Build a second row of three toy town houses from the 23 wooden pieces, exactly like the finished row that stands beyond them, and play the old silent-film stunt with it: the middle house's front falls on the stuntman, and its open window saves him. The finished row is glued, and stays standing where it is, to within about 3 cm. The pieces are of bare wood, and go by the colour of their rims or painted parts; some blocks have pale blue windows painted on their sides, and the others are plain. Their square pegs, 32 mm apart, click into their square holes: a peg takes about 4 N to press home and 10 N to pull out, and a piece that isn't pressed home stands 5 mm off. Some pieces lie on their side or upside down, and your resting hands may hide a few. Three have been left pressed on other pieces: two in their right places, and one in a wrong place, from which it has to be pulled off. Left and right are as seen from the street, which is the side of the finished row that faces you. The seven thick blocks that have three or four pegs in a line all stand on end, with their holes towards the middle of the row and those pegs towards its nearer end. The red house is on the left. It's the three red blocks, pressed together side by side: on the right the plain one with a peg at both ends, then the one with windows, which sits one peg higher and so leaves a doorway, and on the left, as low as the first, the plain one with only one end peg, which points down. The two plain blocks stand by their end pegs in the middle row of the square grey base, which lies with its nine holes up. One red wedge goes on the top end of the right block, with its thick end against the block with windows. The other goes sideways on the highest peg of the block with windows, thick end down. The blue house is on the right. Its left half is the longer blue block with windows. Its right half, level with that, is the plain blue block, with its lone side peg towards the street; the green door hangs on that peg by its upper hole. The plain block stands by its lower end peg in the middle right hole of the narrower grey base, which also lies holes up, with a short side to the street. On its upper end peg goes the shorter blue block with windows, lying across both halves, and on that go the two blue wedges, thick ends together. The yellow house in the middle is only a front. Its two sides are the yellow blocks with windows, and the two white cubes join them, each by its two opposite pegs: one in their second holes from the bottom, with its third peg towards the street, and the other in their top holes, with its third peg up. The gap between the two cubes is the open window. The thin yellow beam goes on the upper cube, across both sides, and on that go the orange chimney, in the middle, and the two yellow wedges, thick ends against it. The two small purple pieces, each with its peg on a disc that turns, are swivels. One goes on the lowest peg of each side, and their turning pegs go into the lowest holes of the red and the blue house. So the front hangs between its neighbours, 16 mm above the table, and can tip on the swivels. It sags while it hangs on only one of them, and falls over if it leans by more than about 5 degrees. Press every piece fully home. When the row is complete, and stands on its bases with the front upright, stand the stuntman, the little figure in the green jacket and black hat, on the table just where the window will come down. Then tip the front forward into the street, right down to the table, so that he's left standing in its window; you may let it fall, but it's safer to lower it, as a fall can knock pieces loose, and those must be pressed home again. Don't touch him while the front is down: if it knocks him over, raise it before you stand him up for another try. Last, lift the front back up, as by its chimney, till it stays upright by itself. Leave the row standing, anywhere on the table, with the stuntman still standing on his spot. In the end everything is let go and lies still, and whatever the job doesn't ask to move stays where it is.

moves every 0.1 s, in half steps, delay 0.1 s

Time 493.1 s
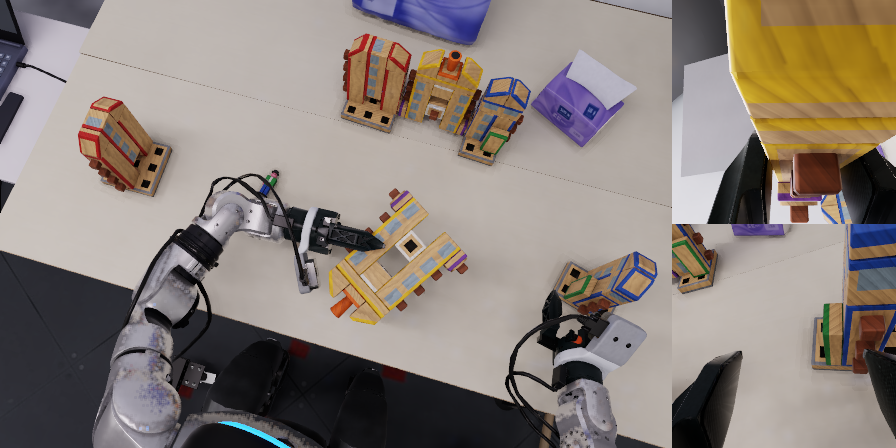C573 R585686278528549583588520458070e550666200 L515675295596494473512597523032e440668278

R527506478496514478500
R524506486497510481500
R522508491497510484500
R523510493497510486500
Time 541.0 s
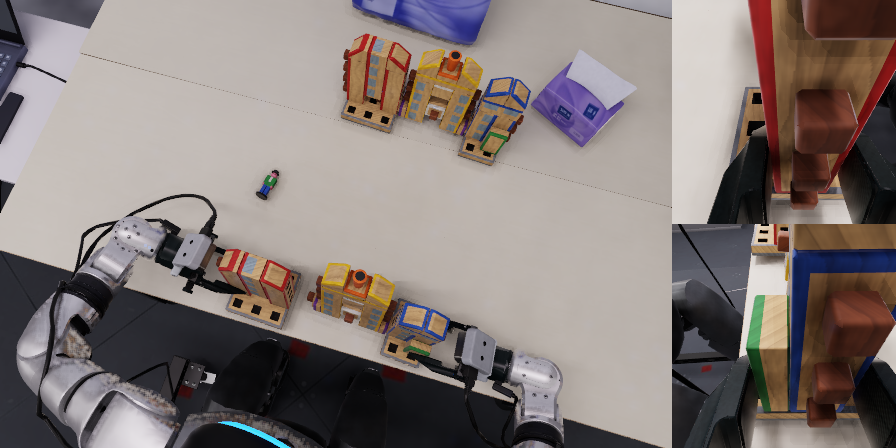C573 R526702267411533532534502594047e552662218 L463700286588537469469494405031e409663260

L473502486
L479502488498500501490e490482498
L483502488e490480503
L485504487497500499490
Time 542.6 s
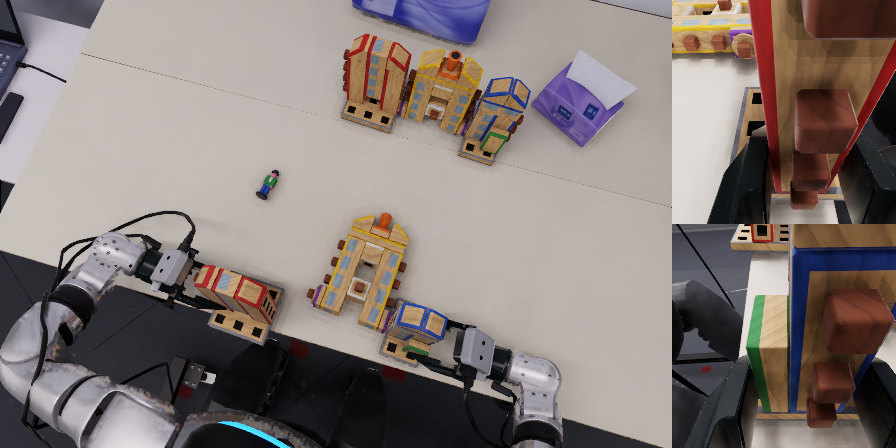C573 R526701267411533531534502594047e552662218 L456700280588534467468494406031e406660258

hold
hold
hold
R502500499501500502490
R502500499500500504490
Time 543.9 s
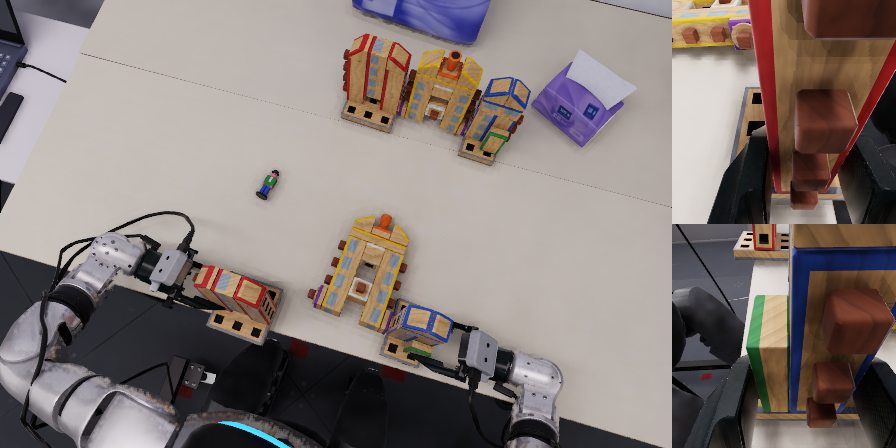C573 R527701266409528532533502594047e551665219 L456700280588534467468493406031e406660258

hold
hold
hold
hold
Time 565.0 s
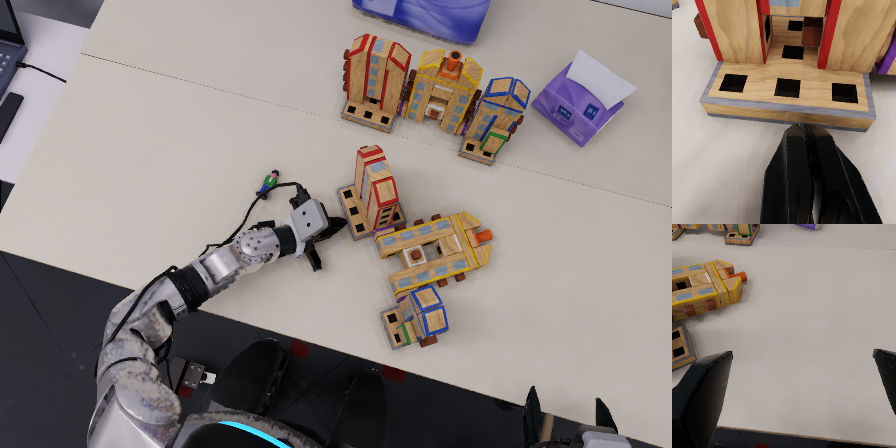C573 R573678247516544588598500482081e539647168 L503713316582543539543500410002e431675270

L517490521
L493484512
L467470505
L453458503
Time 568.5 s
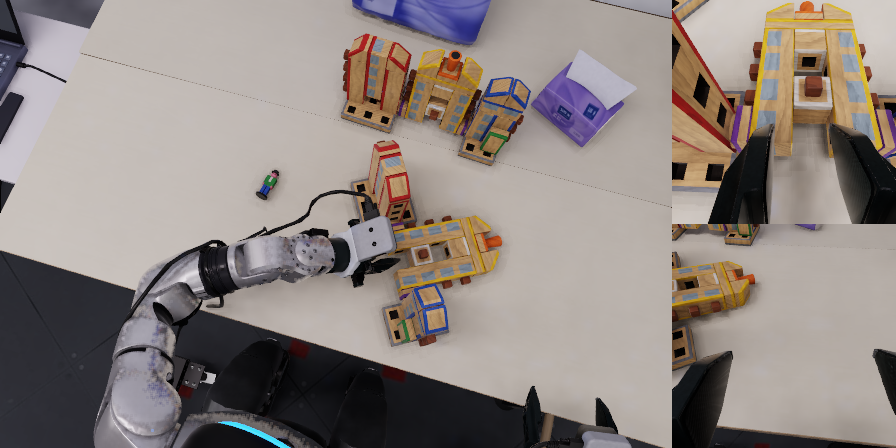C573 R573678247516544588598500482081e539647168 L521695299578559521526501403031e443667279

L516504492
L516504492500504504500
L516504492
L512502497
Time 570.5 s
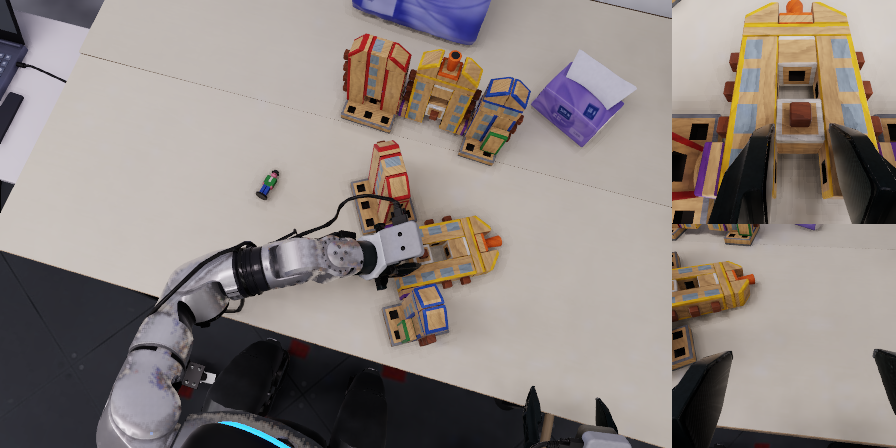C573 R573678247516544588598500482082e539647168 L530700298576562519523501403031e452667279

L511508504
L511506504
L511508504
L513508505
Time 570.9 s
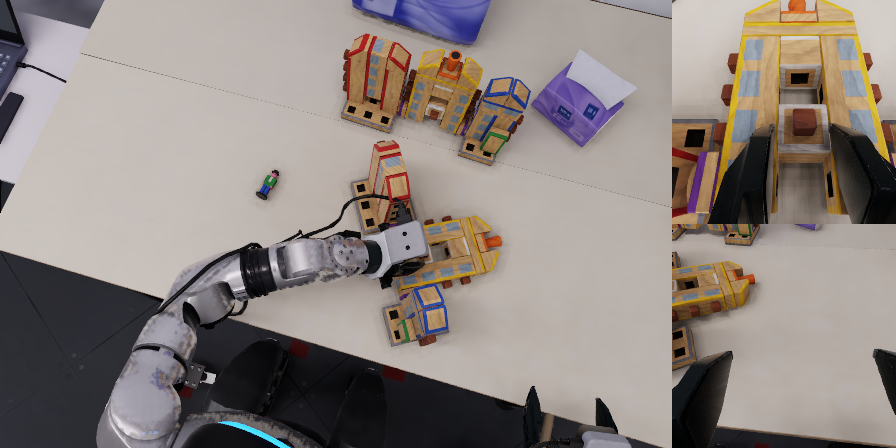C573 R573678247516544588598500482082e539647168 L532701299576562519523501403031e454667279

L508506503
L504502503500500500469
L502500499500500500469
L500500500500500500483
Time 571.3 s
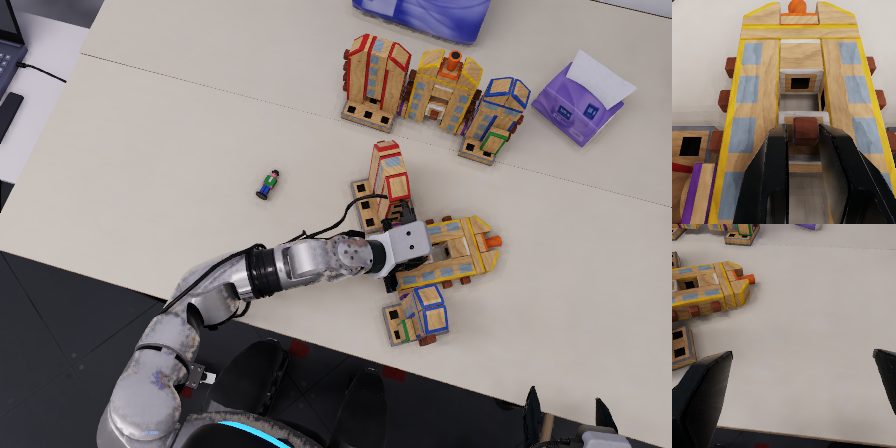C573 R573678247516544588598500482082e539647168 L533702299576562519523501403015e455667279

L501500502500500500488
L501500502500500500488
L501500502500500500488
hold
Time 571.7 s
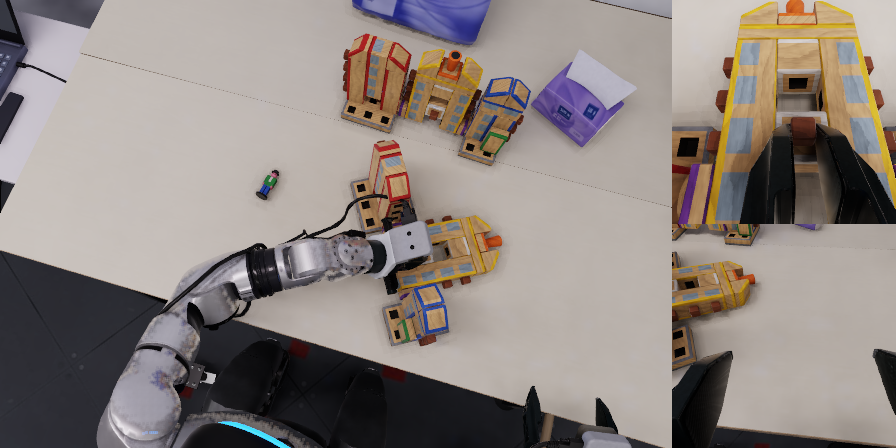C573 R573678247516544588598500482082e539647168 L533702299576562518523501403013e455667279

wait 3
L498494501502500490490
L497490499505500482490
L497486499507500474490
L496486500507500474490
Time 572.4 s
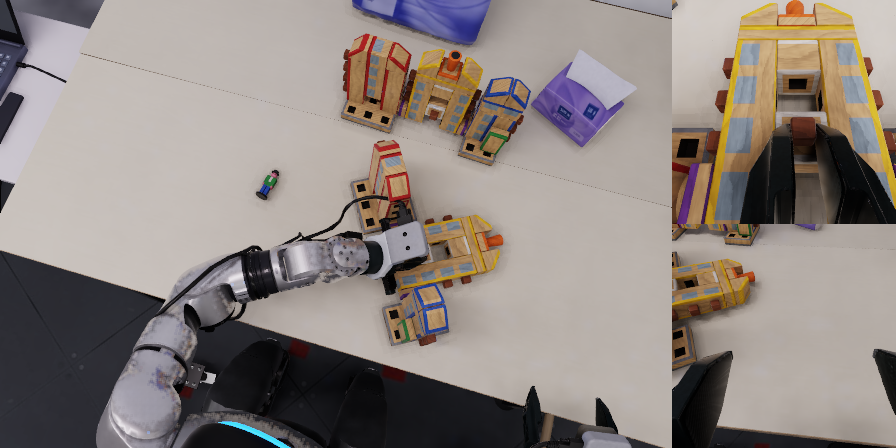C573 R573678247516544588598500482082e539647168 L533702299580557519523500403013e453668278

L496486500506500472490
L496486500506500472490
L495486498506500472490
L495486498506500472490
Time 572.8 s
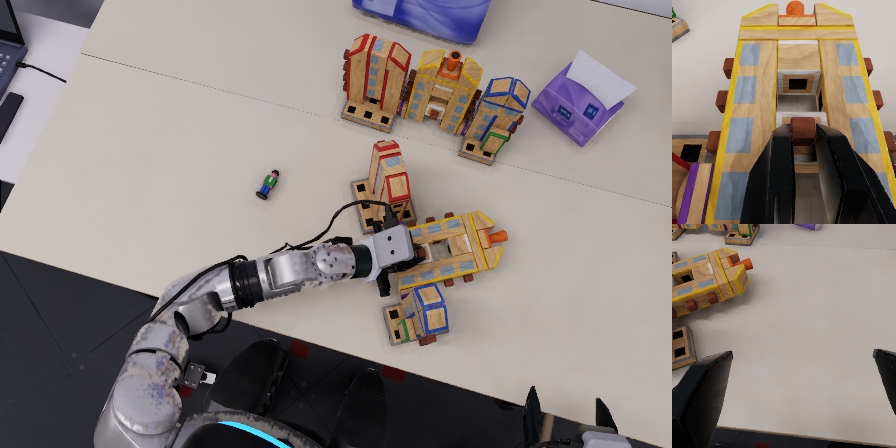C573 R573678247516544588598500482082e539647168 L532700299588544521523500403013e448672275

L495486498508500471490
L495486498508500471490
L495486498508500471490
L495486498506500472490
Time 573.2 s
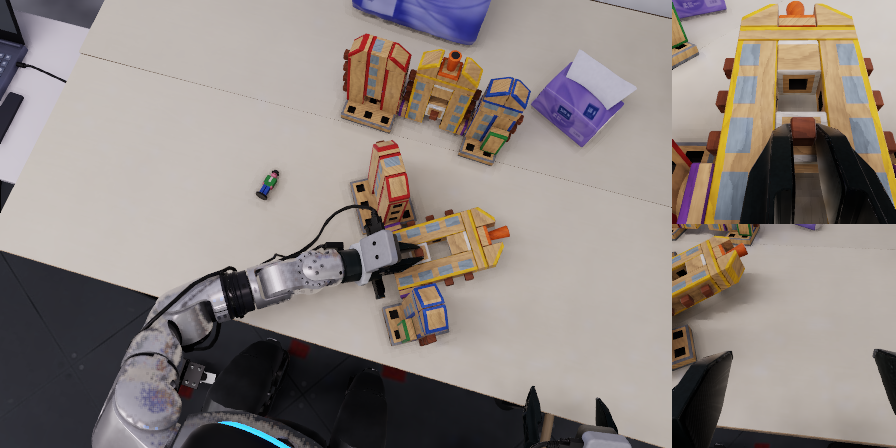C573 R573678247516544588598500482082e539647168 L531699299593529523524500403013e445676272

L493486499506502472490
L492486497508502471490
L492486497508500471490
L492488497508500471490
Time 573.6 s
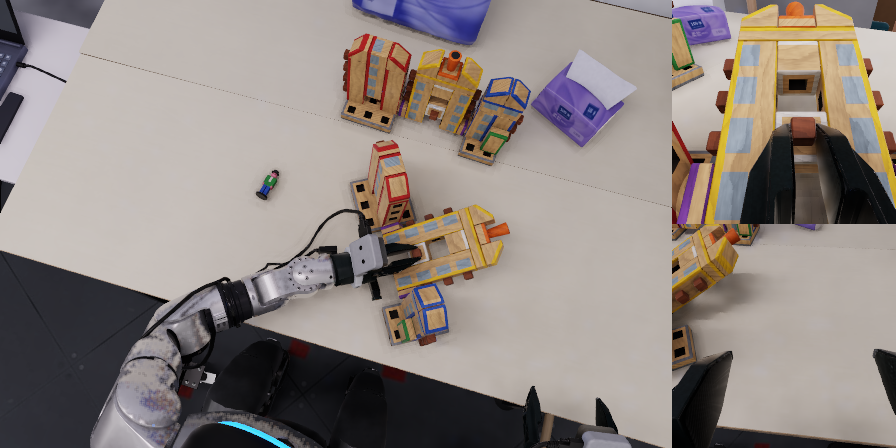C573 R573678247516544588598500482082e539647168 L530698298596514523524500403013e444679268

L495490498506500479490
L496492500504500489490
L499492498
L499492498
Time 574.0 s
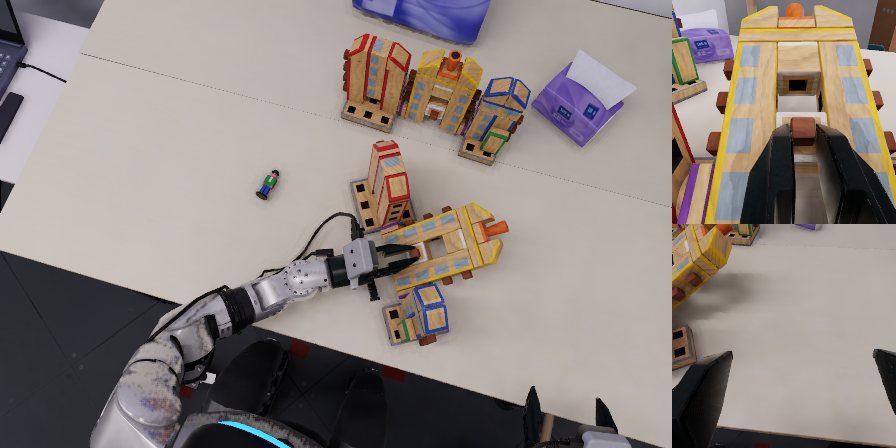C573 R573678247516544588598500482082e539647168 L530697298597504524524500403013e445680266

L499492498
L499492498
L499492498
L499494498
L499494498
L502494499
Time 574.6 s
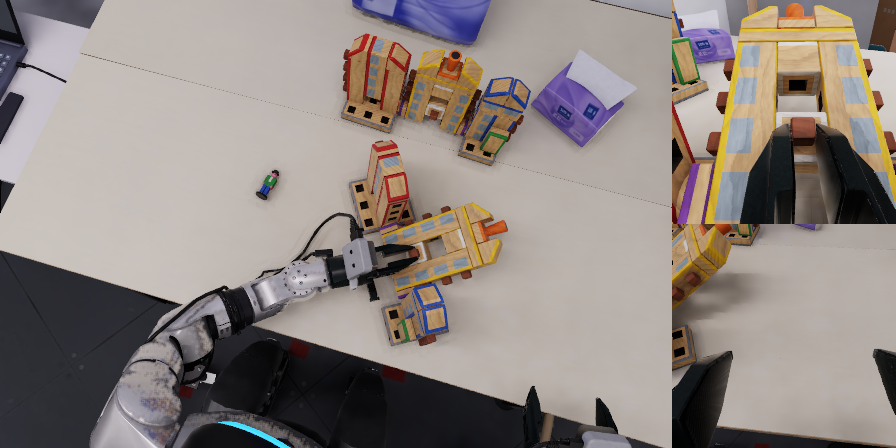C573 R573678247516544588598500482082e539647168 L529697298597504524524500403013e444680266

L502494499
L502494499
L502494499
L502494499
L502496499
L502496499
R508500512502502508500 L502496499
R517502525503502516500 L500496500
R531506545505504529460
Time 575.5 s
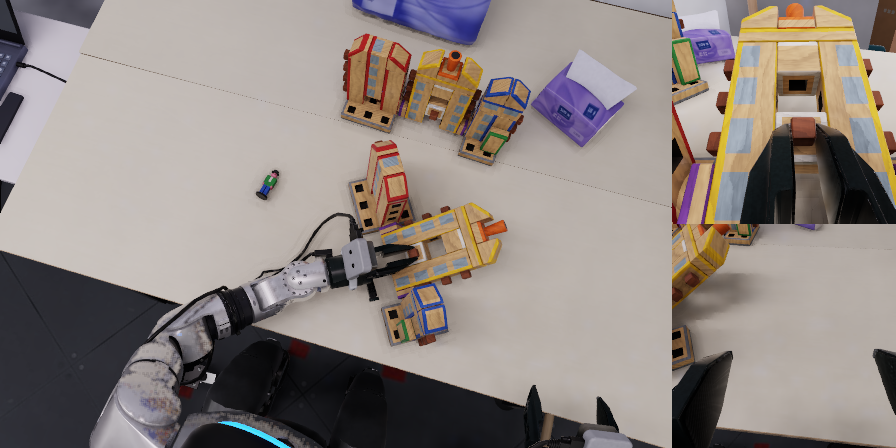C573 R574678249516544589598501482082e541647170 L529697298597504524524500403013e444680266

R539510557505506538460 L502496499
R530512539502504530464
R531518536501506533483
R534516548503504534494
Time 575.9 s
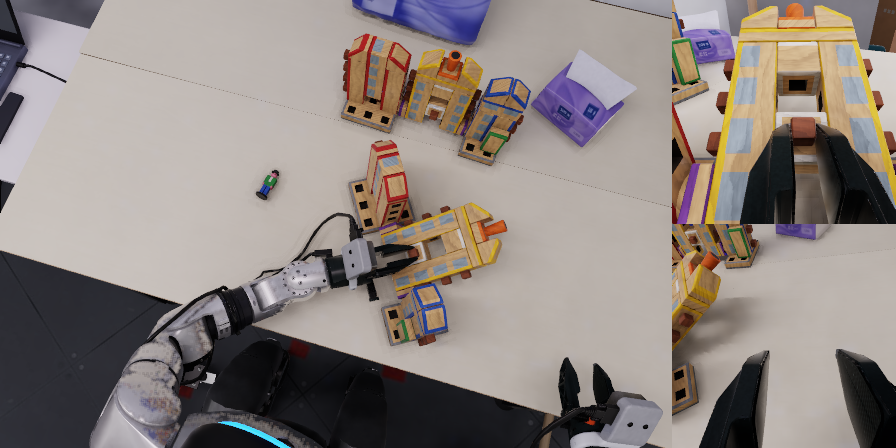C573 R580678258510542590596518481036e548648179 L529697298597504524524500403013e444680266

R534510552504504531500
R525522550499506534500
R515524557498506537500
R508518554501504533500
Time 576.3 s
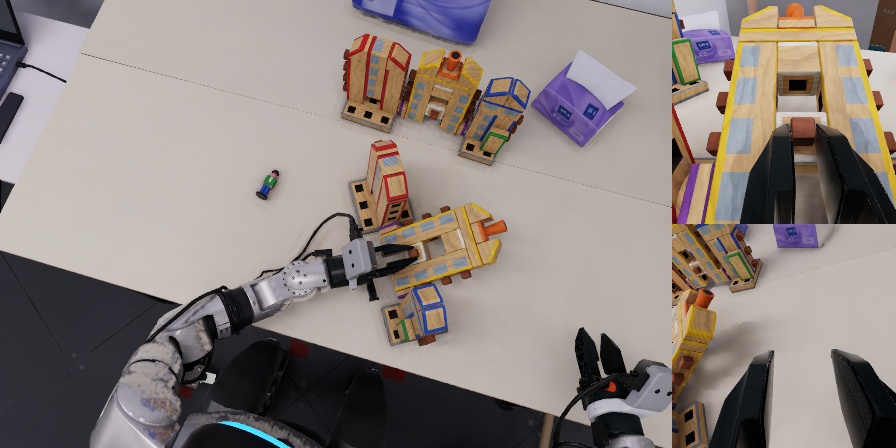C573 R585677269505538592591536480033e554651190 L529697298597504524524501403013e444680266

R488522548499504534500
R471516554501504535500
R466504552503502530500
R457500548503502530500
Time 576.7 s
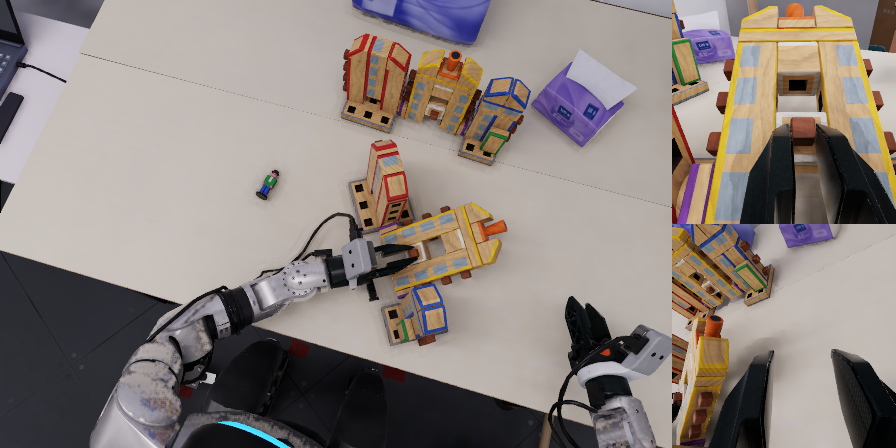C573 R582681279499537593581554479033e555656200 L529697298597504524524501403013e444680266

R444498545504502531500
R441492544507502528500
R443482543511502526500
R447480542510502524500
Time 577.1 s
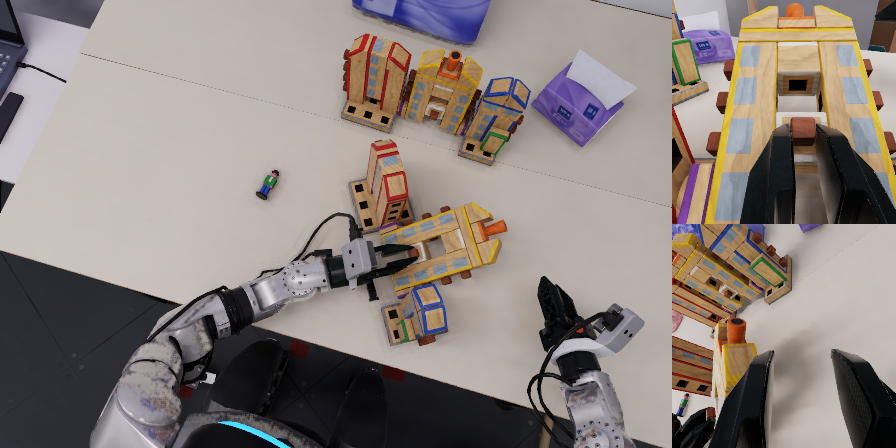C573 R574683286495536593570568477033e554661204 L529697298597504524524501403013e444680266

R450482538509502522500e479540526
R462480532509500518500e479538526
R472480529508500512500
R485484525504500505500
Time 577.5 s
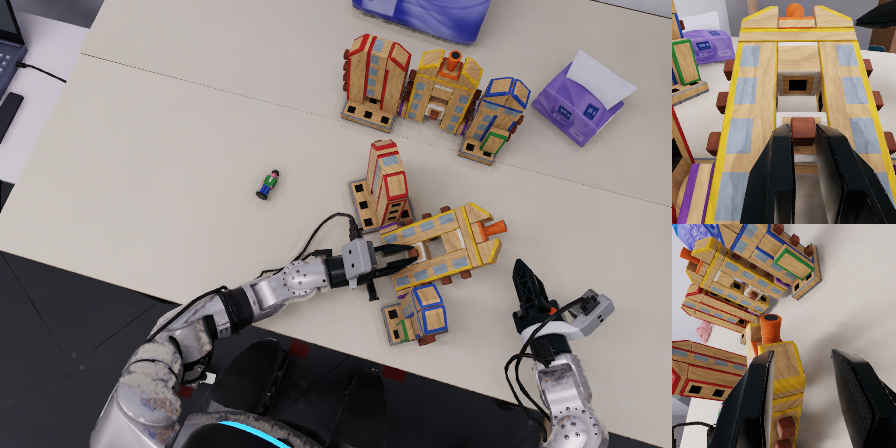C573 R566683292492531595558579479033e550668207 L529697298597504524524501403013e444680266

R483488524503498505500
R485488523504498505500
R484492521504498507500e485516525
R484490521505498506500e484518526
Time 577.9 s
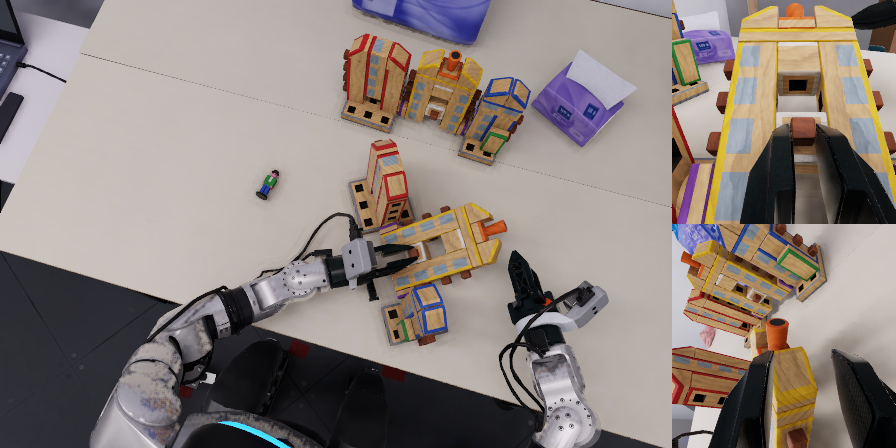C573 R564683295492531595554581478033e549670210 L529697298597504524524501403013e444680266

R487488520504498503500
R492488515503500501500
R491488513
R492486511
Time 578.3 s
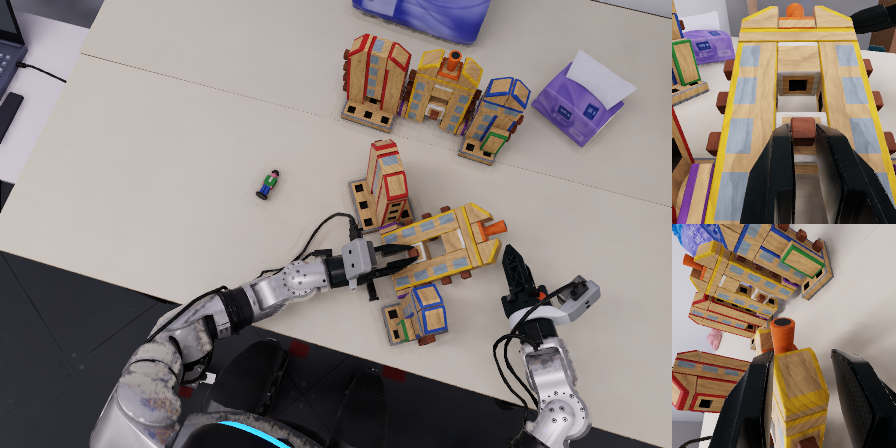C573 R562684297492530595551583478033e546672213 L529697298597504524524501403013e444680266

R494484510
R493484508
R493484508504496498500
R491484509504496498500
R492488506
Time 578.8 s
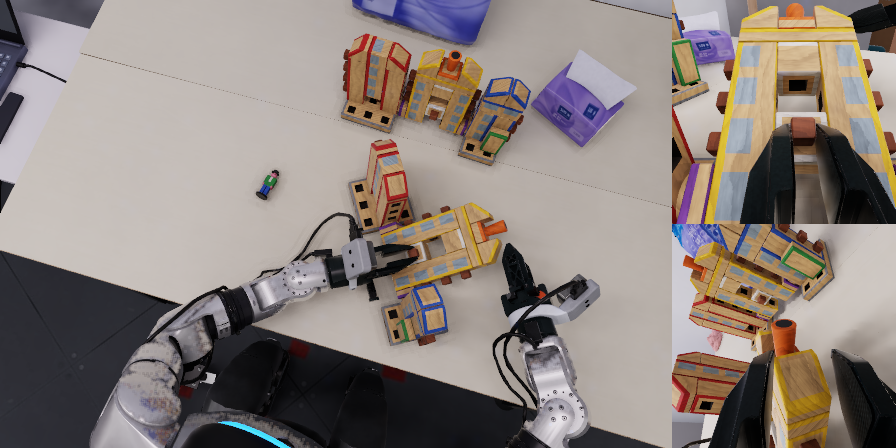C573 R562683298492529595551583479033e546672213 L529697298597504524524501403013e444680266

R493494504
R495494503
R498496501
hold
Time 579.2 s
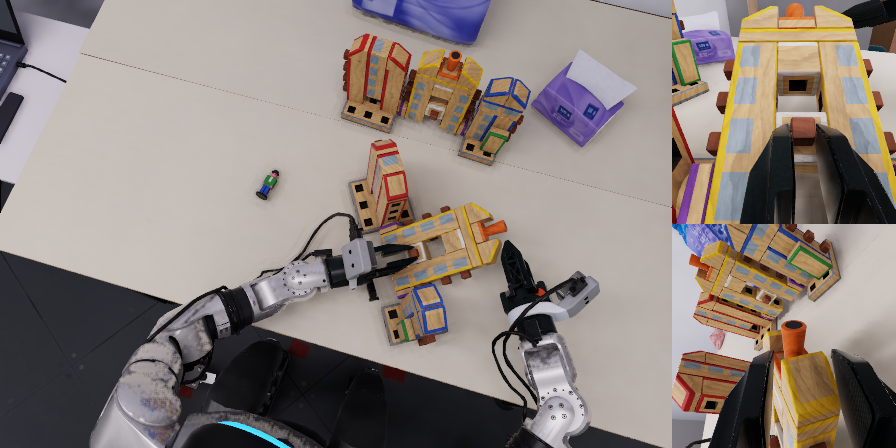C573 R561682298491529595551583480033e547672214 L529697298597504524524501403013e444680266

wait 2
R500502518503500501500
R498504532
R502510530
R502518523
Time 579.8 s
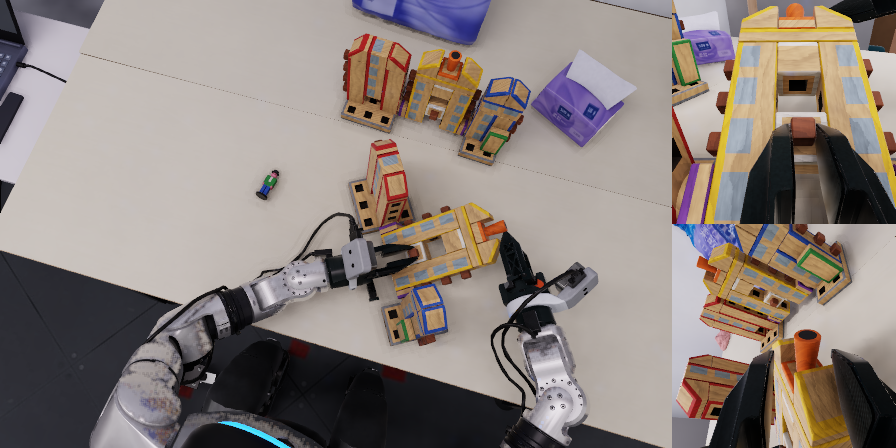C573 R561681302490527596551584482033e547671217 L529697298597504524524501403013e444680266

R502516521
R501514520
R500514518
R500512513
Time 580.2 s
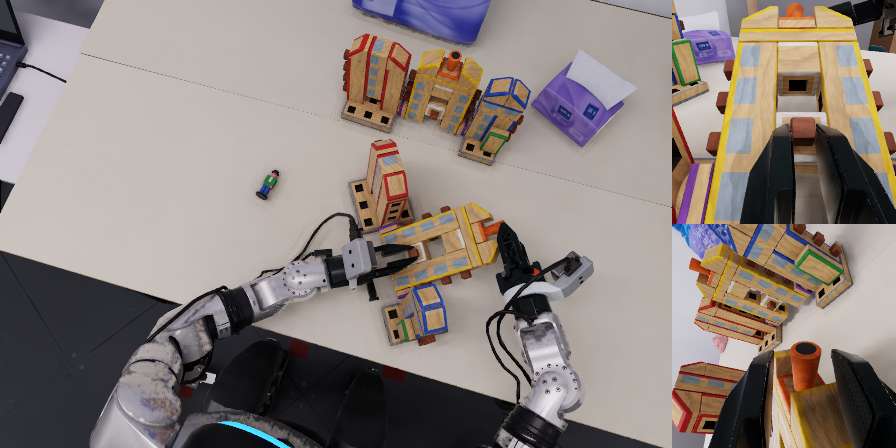C573 R561683306490527596551584482033e546671221 L529697298597504524524501403013e444680266

R500510513
R500510513
R499508516
R500508509500500500495
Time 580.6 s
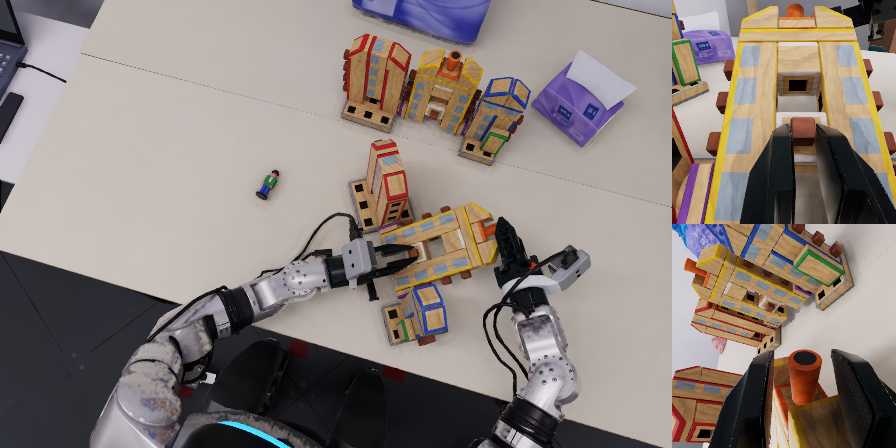C573 R560684308490527596551584481033e546670223 L529697298597504524524501403013e444680266

R500506504500500500495
R501504502500500500494
R499504503499500498494
R498504501499498498494
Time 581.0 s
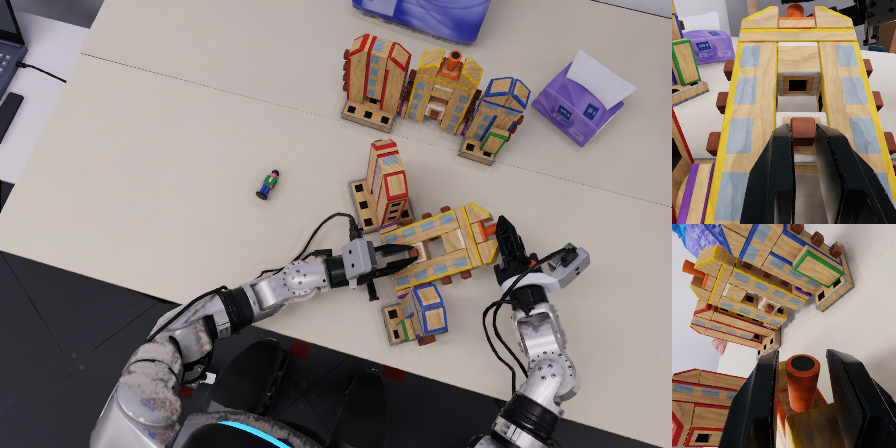C573 R561685309490527596550584481026e546670224 L529697298597504524524501403013e444680266

R498502501499498498494
R498502501500500500494
R498502501500500500494
R500502500498500501494
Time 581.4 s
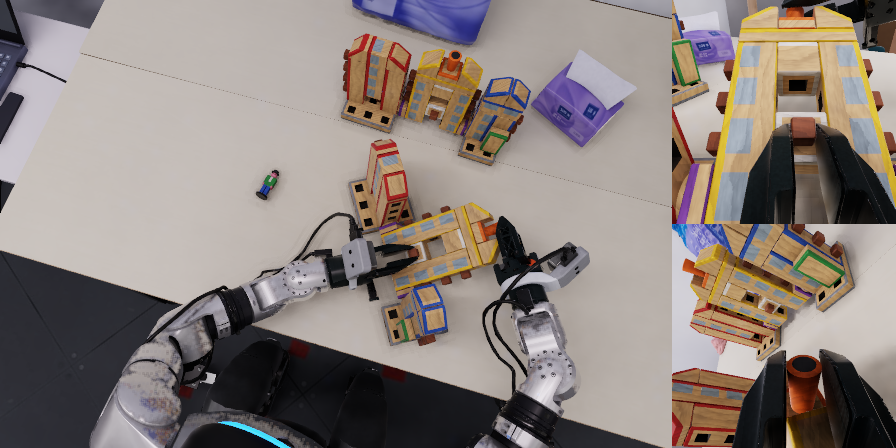C573 R561684309490527596551584482019e546670224 L529697298597504524524501403013e444680266

R500502500498500501495
R500502500498500501495
R500502500500500500507
hold
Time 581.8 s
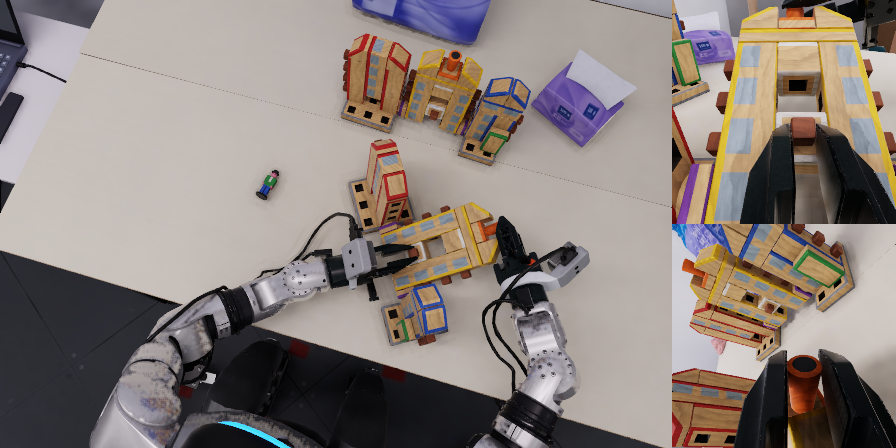C573 R561685309490527596551584482018e546670224 L529697298597504524524501403013e444680266

hold
hold
L500500500500500500524
L500500500500500500524
L498510501497500504517
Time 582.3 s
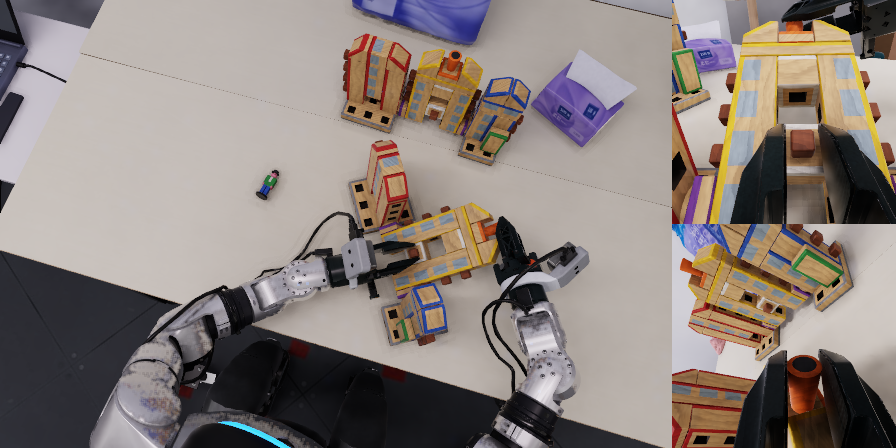C573 R561685309490527596551584481018e546670224 L530693298597498524524502403026e444680266

L492540497493498512500
L493536499495498512500
L493526499497500508500
L496514500
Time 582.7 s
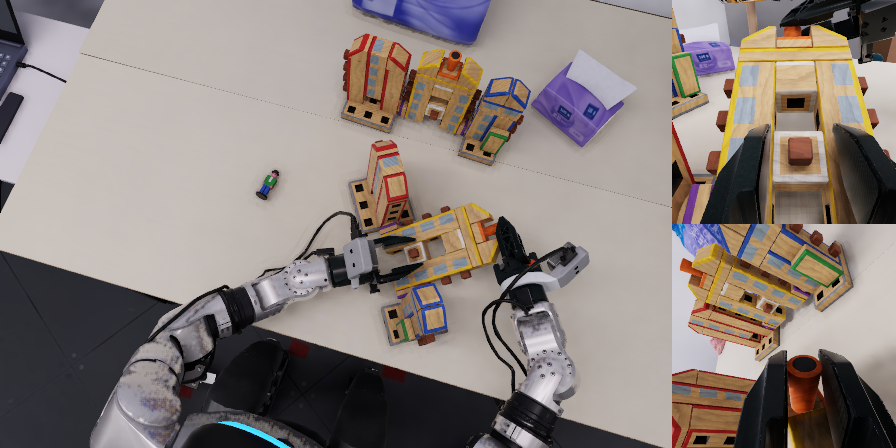C573 R561685309490527596551584481018e546670224 L530695298597501524524501403035e445680266

L497506499
hold
L495496498
L490490498
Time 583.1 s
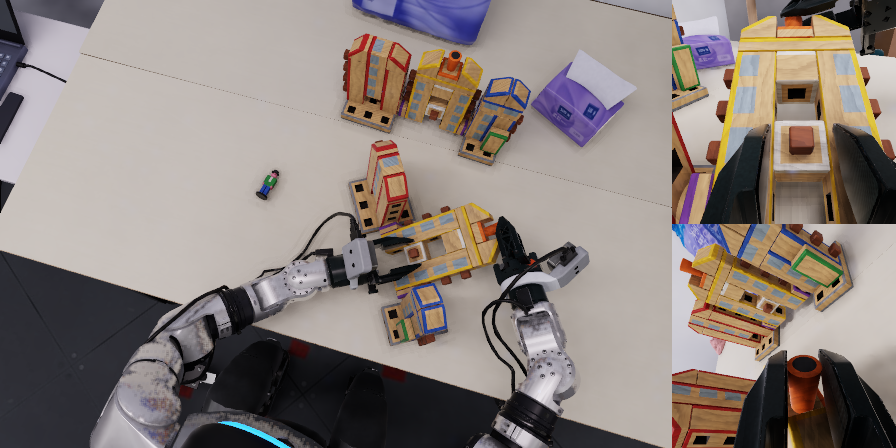C573 R561685309490527596551584481018e546670224 L529696298597502524524501403035e444680266

L477484494
L466480490
L448480485
L439478481
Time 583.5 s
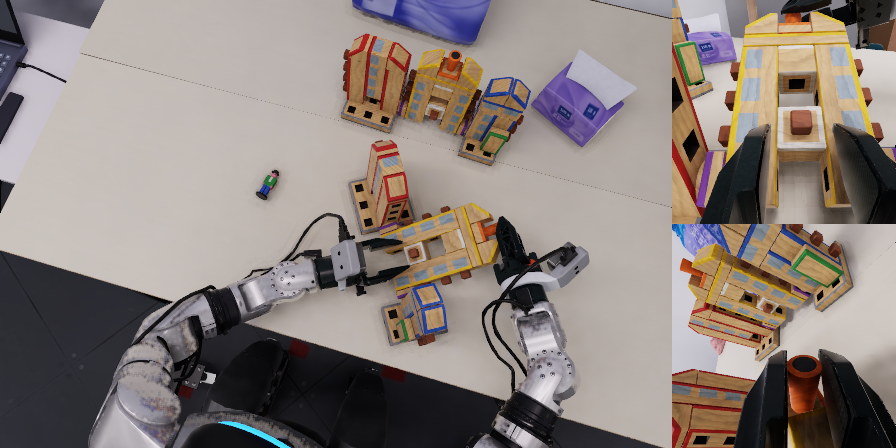C573 R561685309490527596551584481018e546670224 L524696297597504523523502403035e438680266

L432478480
L430478481499500494500
L426476481499500494500
L456478488501500493500
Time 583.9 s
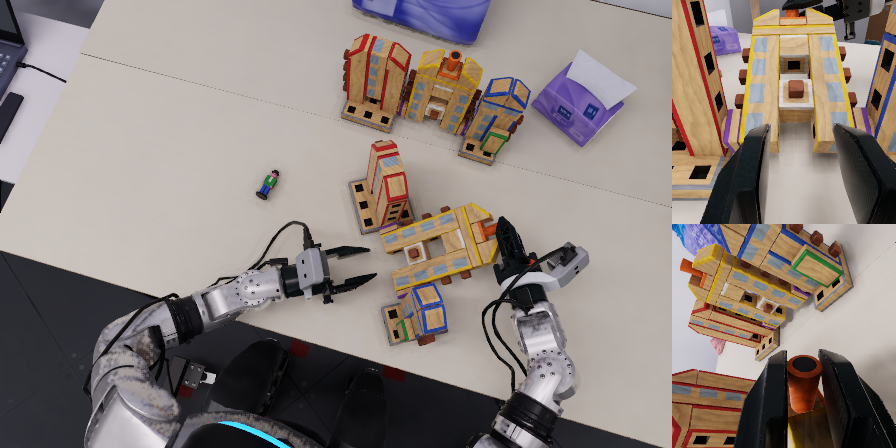C573 R561685309490527596551584481018e546670224 L510695294597505524524501403035e426678263

R497498499499498498500 L485480496501500493500
R496496497 L501484502499500494500
R492490497498496492500 L499490503
R489486496497494490500 L499492503
